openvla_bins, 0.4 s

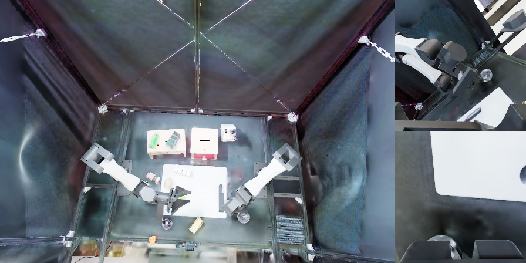R 244 417 1256, -2 61 80, 5 -79 60, 3. L -42 311 1151, 99 15 -1, -13 92 36, 47. Camera 1345, 0 -39 -92

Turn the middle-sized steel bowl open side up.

129 122 115 128 128 128 0 128 128 128 128 128 128 168
